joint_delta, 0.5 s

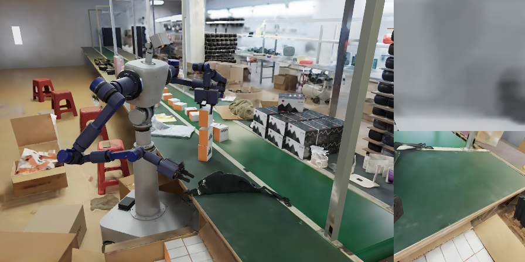R joints -115 67 108 -135 23 33 -10, 454 -423 623, 93 2 -36, 12 -96 27, 82. L joints -3 85 -22 -105 -88 113 -7, 349 135 794, -1 0 -100, -100 3 1, 62. Camera 933 -1609 1333, -33 88 -34, 94 35 0

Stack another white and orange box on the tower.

R498502497503497494499500 L512495512493517491504483
